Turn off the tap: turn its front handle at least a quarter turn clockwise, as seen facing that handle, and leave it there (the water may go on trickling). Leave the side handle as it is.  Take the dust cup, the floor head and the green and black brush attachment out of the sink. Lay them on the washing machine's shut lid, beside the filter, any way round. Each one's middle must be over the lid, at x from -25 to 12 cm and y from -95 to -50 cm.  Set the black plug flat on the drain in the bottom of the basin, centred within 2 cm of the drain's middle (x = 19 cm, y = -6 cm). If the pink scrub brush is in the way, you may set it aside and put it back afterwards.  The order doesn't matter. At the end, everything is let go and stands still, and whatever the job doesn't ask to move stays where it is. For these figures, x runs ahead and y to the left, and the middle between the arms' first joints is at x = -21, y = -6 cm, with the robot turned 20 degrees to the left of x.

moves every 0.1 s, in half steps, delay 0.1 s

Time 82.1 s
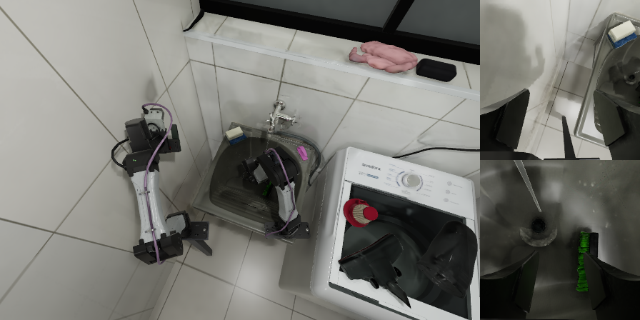C560 R536775377538575554588488454062 L429674368504555583600496498087

R509512431469502504500
R503508443475502503506
R499506452479502503506
R497504457482502504500
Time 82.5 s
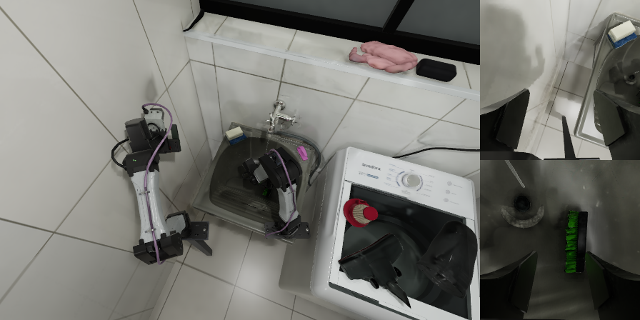C560 R537777369539581544587483454066 L429674368504555583600496498087

R497502462485500505500
R495500467485500505500
R493500468487500504500
R494500465485500505500
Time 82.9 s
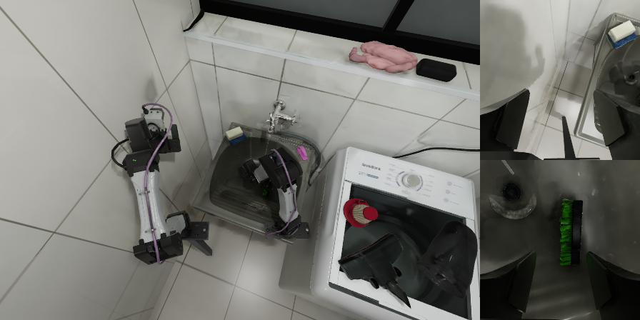C560 R538778366539583539587481454068 L429674368504555583600496498087

R493498472488500503500
R491498478491498504500
R490496485493498504500
R489496487495498504500
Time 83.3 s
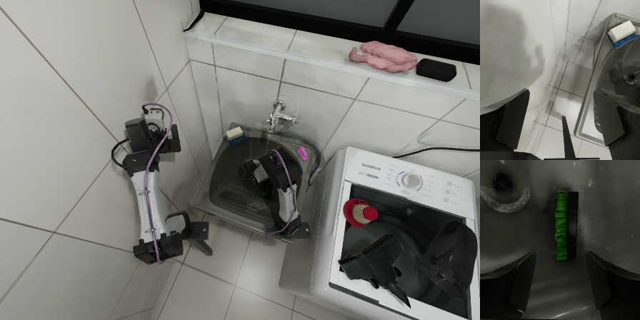C560 R538778363540585535586479454068 L429674368504555583600496498087

R490494489495498504500
R488494490
R491496491
R494498492
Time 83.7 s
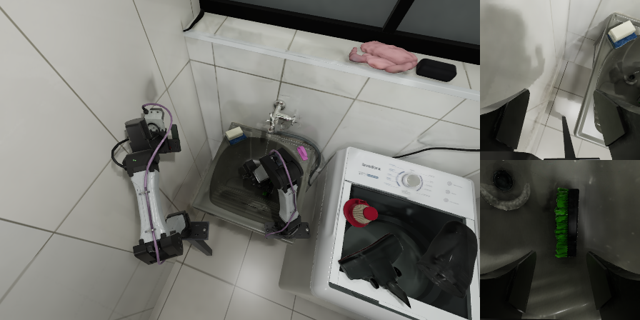C560 R537778362538586534586480454068 L429674368504555583600496498087

R497500495
hold
hold
hold
